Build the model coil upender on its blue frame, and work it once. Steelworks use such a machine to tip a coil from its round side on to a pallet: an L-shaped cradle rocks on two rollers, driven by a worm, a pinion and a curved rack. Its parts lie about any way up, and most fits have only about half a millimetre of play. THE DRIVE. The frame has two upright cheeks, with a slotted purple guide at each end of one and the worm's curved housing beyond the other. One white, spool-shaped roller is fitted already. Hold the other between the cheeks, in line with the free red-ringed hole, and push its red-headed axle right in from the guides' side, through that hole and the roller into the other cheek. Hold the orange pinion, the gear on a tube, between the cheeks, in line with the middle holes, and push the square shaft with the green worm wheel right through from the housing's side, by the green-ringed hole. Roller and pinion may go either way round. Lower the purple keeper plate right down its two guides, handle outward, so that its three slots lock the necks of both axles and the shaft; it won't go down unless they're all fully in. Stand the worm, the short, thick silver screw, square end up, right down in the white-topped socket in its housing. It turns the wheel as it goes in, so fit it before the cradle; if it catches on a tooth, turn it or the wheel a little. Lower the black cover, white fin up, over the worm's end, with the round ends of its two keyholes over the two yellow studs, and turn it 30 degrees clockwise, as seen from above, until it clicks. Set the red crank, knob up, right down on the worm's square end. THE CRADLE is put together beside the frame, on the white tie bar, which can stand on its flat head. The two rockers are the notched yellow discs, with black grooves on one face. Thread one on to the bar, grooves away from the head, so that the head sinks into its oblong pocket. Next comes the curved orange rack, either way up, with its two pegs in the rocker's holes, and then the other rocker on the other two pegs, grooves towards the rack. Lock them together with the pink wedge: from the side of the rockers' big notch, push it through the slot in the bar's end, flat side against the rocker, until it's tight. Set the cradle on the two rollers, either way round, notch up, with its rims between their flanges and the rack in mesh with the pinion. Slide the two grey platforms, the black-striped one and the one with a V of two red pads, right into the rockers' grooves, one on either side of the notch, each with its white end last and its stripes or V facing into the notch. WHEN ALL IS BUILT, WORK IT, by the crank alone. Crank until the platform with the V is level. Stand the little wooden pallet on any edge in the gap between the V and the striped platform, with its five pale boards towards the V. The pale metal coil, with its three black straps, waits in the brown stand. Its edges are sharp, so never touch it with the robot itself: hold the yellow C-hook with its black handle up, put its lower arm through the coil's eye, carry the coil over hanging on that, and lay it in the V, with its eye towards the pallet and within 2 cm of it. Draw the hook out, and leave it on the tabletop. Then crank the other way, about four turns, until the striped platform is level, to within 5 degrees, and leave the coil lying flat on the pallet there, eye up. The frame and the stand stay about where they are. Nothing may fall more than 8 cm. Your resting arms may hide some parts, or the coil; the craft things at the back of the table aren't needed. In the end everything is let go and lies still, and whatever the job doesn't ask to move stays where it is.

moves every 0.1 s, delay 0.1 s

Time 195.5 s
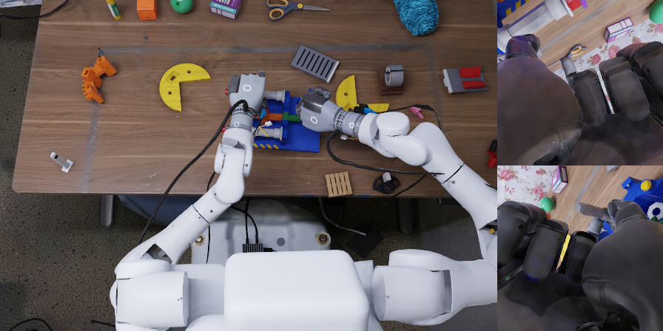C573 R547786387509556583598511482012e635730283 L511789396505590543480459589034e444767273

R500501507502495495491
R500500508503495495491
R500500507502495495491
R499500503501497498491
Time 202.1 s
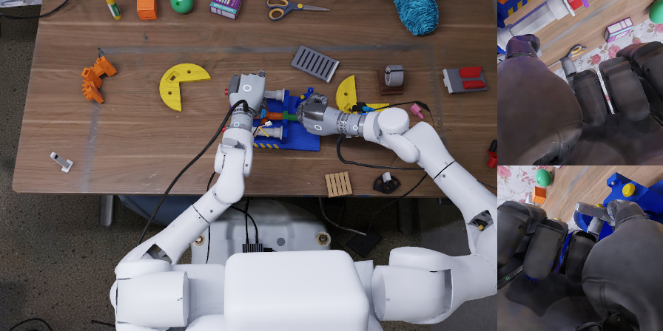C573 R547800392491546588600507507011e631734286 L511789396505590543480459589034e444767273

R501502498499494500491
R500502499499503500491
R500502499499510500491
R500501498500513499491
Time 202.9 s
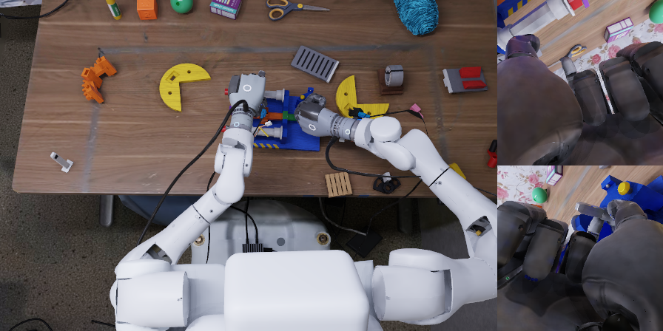C573 R547800392506547588599507490011e630737284 L511789396505590543480459589034e444767273

R500500498500516500491
R500500499500509500491
hold
R501500500500494500491
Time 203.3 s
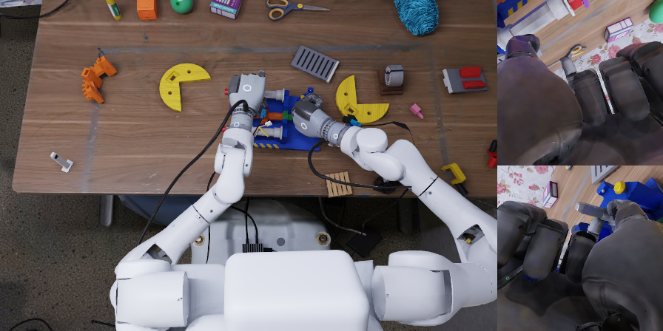C573 R547800392521546586596507473011e629740281 L511789396505590543480459589034e444767273

R500500500500487500491
R501500500499484500491
R501500500499483500491
R501500500500484500491
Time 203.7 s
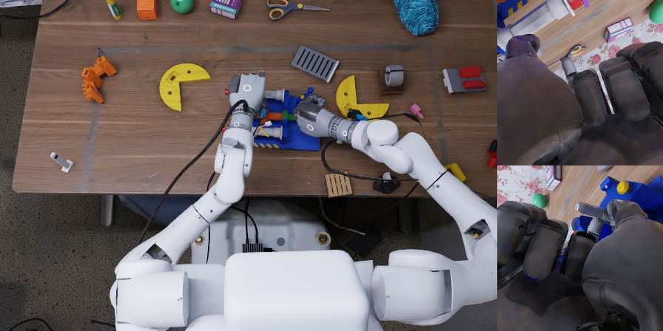C573 R547800392504546588599507491011e630737283 L511789396505590543480459589034e444767273

R501501500500484500491
R501501500499484500491
R501501500499484500491
R500501500499491500491
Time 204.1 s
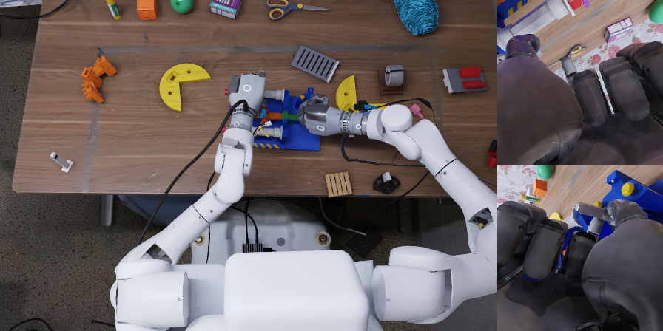C573 R547800392483546587599507516011e631734288 L511789396505590543480459589034e444767273

hold
R499501500500507500491
R499500500500514500491
R499499498500516500491
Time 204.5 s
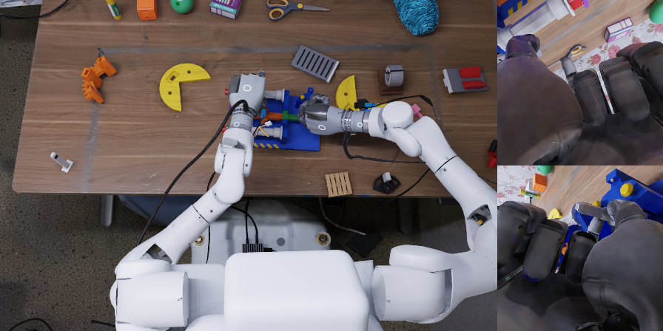C573 R547801392485547587599507513011e630734288 L511789396505590543480459589034e444767273

R499497498500515500491
R500498498500515500491
R499498499501516500491
R499499499500516500491
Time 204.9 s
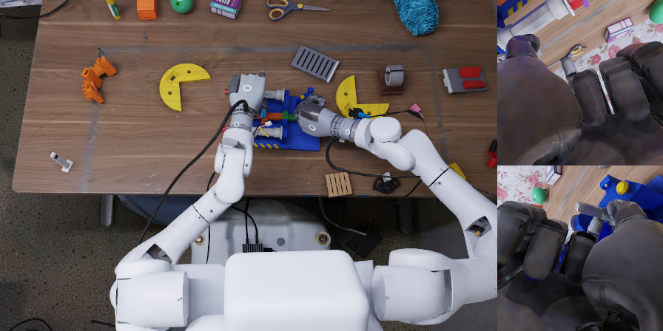C573 R547801392503547588599507493011e631736284 L511789396505590543480459589035e444767273

R499499498500516500491e494510495
R499498499500509500491
R499500499
R500500499500493500491
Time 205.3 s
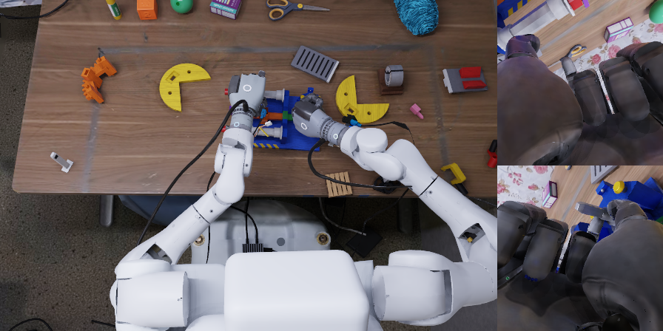C573 R547800392521547586596507473011e629740281 L511789396505590543480459589035e444767273

R500500499500487500491
R501500499500484500491
R501500500499484500491
R501501500499491500491
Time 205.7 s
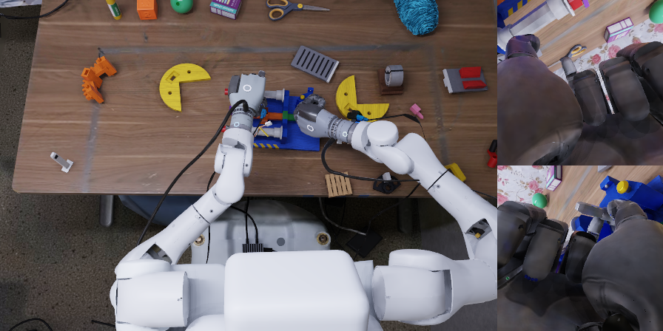C573 R547800392507546589599507488011e631736283 L511789396505590543480459589035e444767273

hold
hold
hold
hold
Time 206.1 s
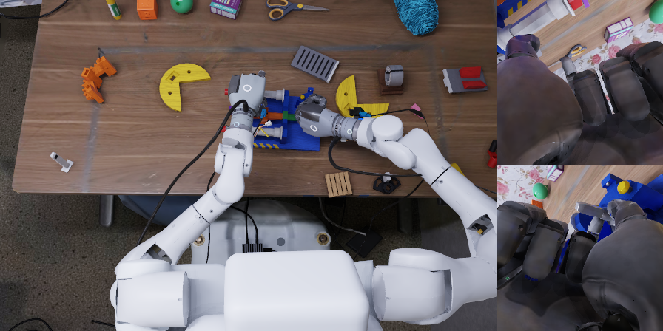C573 R547801392500547588600507496011e631735285 L511789396505590543480459589035e444767273

hold
R500503500
R500505500
R500506500
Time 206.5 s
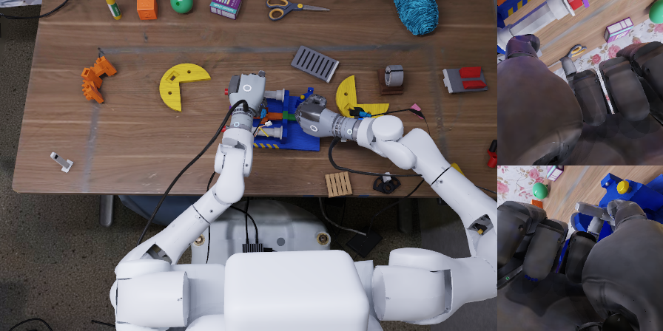C573 R547801392500547588600507496011e631735285 L511789396505590543480459589035e444767273

R500506500
R500504500
R500502500
hold
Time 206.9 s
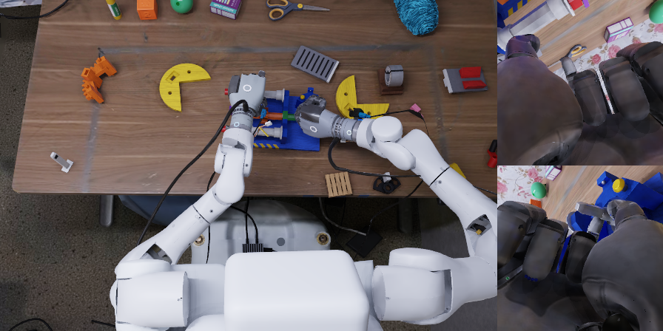C573 R547802392500547588600507497011e631736285 L511789396505590543480459589035e444767273

hold
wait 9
R500501499500500500514
R500501499500500500507
hold
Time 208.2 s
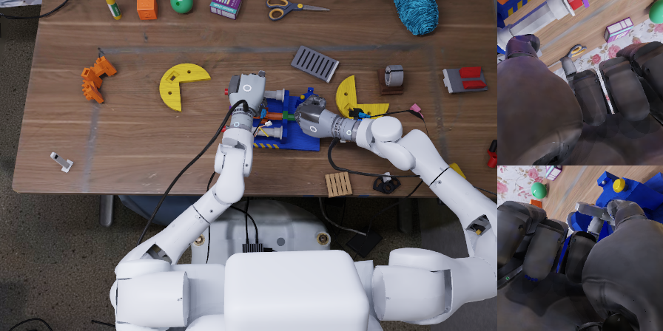C573 R547803392500547588600507496014e631736284 L511789396505590543480459589035e444767273

hold
hold
hold
R500499501500500500514
R500499501500500500514
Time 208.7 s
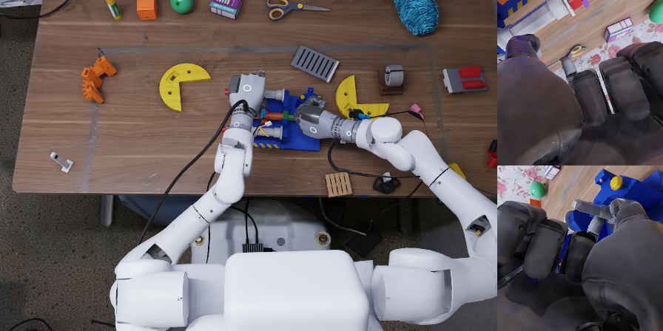C573 R547803391500547588600507496018e631736284 L511789396505590543480459589035e444767273

R500500500500500500506
hold
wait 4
R500494496
R500488492
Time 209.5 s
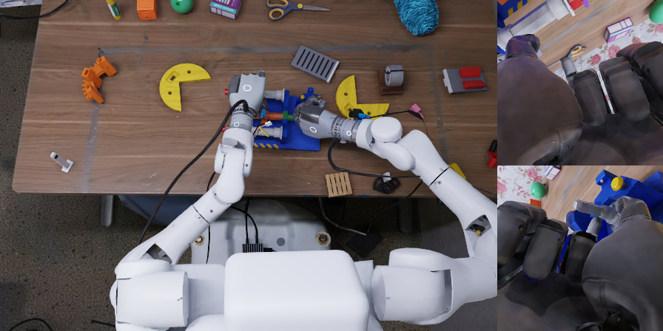C573 R547803391500547588600507496027e631735284 L511789396505590543480459589035e444767273

R501475485
R501467478
R500478486
R501493495
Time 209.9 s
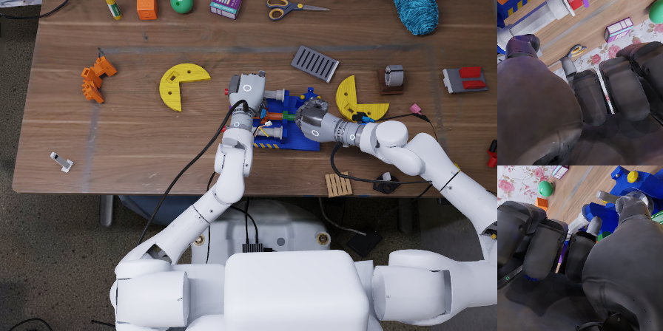C573 R547793385500547588600508496027e635729281 L511789396505590543480459589035e444767273

R502500499
hold
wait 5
R509503489501499499500
R519506477502498499500
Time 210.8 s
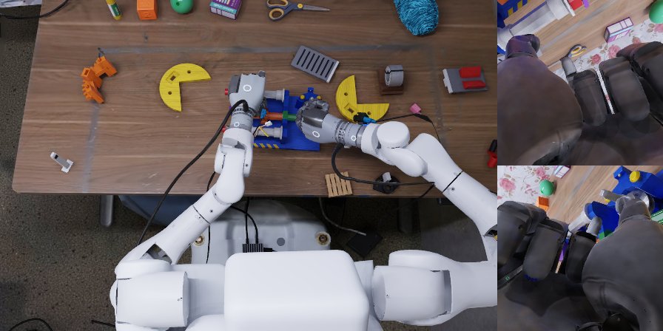C573 R548792384500546589600507497027e637727280 L511789396505590543480459589035e444767273

R523509472502497499500
R524511470502497499500
R524511470502498499500e508474479
R523512469501498498500e505479479
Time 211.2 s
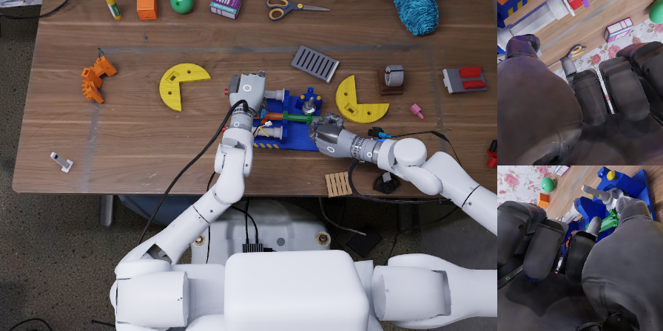C573 R557794375497542591600507500027e641716273 L511789396505590543480459589035e444767273

R523511469501498498500
R525511469502497499500
R525511469e500497468
R526513468501499499500e498508459
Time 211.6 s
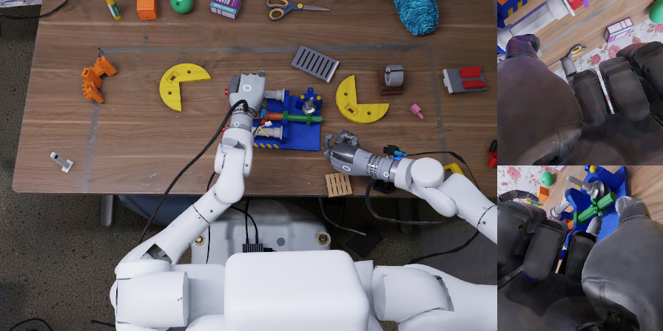C573 R566797364494539592600505505027e643711263 L511789396505590543480459589035e444767273

R527510470502499499500
R526509472501499500500
R526507473502499500500e491514458
R526508473502499499500e489514458
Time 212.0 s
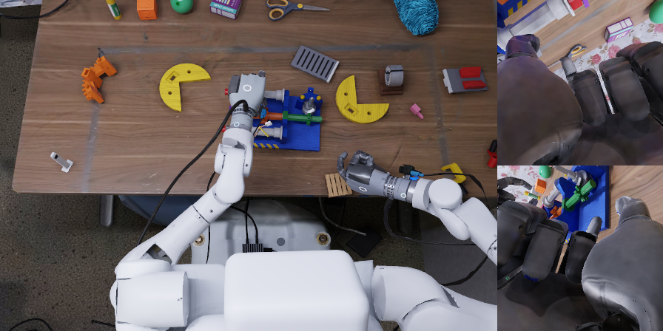C573 R575800353490536593600504509027e642713248 L511789396505590543480459589035e444767273

R526507475502500500500
R526505475503499500500
R527508473503499499500
R526509473502499499500
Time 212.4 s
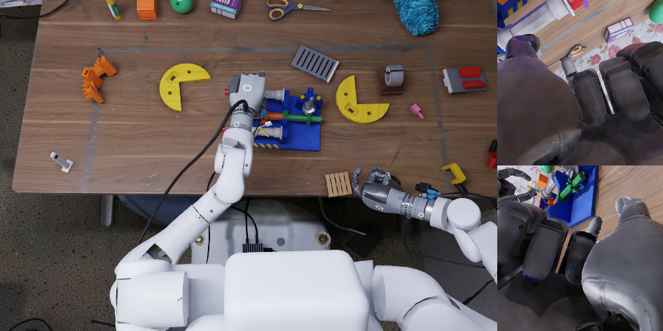C573 R585803342488533594599503512027e639716235 L511789396505590543480459589035e444767273

R525508472502499499500
R526508472502498499500
R524508474502499499500
R516506484e502492500
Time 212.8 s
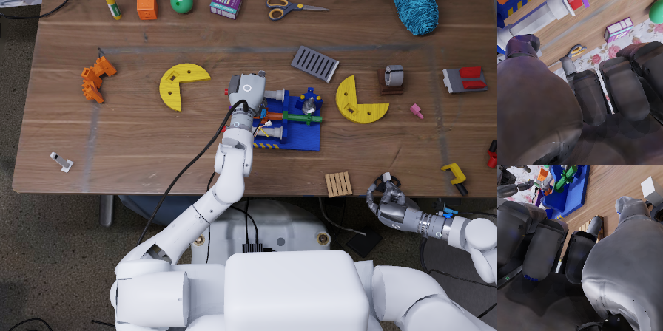C573 R595805332486529595599501515027e637716229 L511789396505590543480459589035e444767273

R512505486501499500500e505490505
R510506484
R511508483
R509504488500500499500
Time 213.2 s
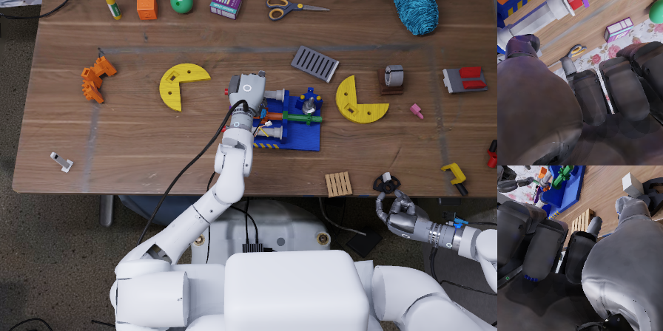C573 R600807327484528595599501516027e638714229 L511789396505590543480459589035e444767273

R507503490e504494505
R506502491501499500500e505492509
R505504490
R505506490
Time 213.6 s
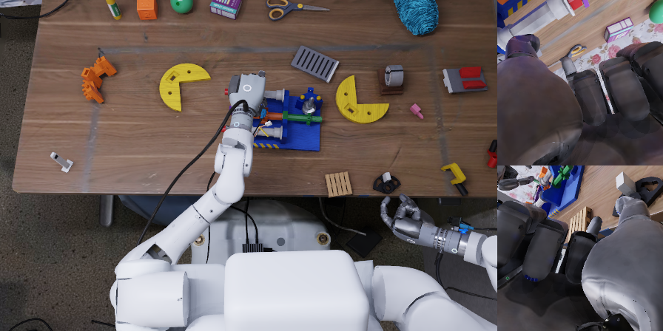C573 R603807324484526595599500517027e639712230 L511789396505590543480459589035e444767273

R504504492
R504502493
R503501496e503497505
R501501498e503496506
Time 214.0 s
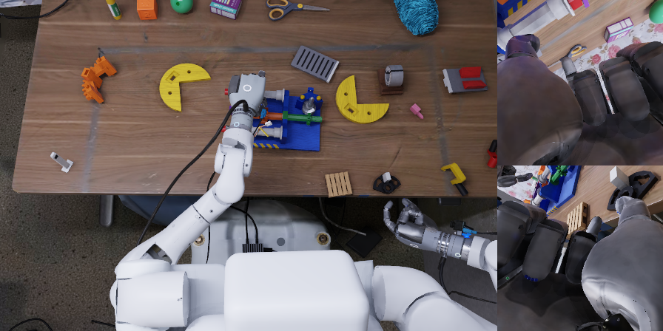C573 R605808322484526595599500517027e639712230 L511789396505590543480459589035e444767273

R499502497
R499502496
R500501498
R500501498
